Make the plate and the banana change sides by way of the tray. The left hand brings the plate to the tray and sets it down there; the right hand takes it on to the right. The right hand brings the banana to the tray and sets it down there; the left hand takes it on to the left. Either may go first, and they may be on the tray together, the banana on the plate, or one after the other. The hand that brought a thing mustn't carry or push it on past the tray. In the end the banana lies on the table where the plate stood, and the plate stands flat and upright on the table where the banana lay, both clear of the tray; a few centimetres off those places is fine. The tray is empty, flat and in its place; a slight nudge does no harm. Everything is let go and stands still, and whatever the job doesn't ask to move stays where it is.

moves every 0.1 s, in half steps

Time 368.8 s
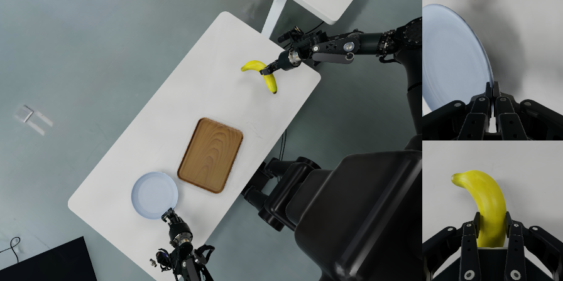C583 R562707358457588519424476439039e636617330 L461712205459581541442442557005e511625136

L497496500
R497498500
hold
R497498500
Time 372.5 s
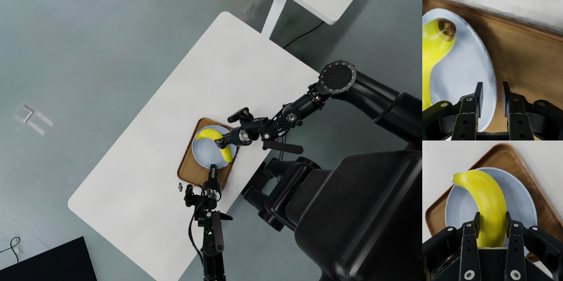C583 R511711281446584507428459444039e587625307 L506717247507581559508441580025e505636158

R498534494 L495460468
R502528496 L494456464
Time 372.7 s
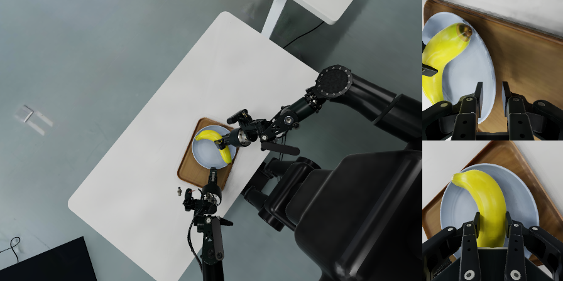C583 R511714280446584507428459444039e586627306 L506713244507581559508441580025e505632154

R502516499501498502516 L493462469501504507500
R503508500501498502516 L491470474500508513500
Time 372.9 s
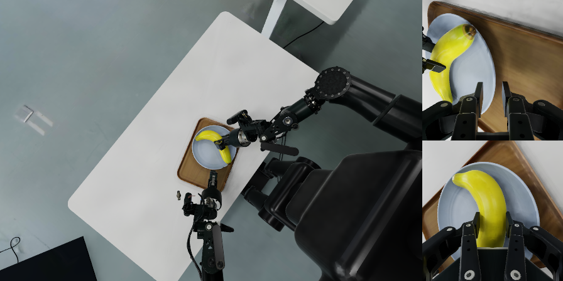C583 R511715280446584507428459444046e586628306 L505709241506581559512441580025e505629151

R503504500500498500513 L495478481500510516532e493470485
L496484485501514520532e495474491
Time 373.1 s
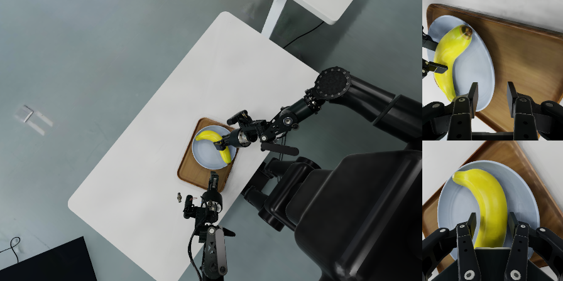C583 R512715280446584507429459444053e587628306 L505707239503581559519442579045e504627150

R508484504 L498490494499516521520
R517466502 L499498498499514521505
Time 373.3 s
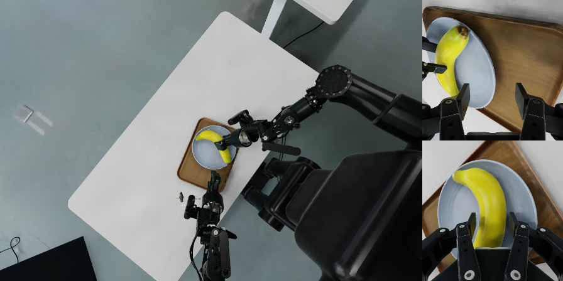C583 R513713280446584507429459443053e587627307 L504707239500581559528444578056e504625150

R527452504e506452526 L507498518501514520500
R535450508e510444531 L515498537500516518500
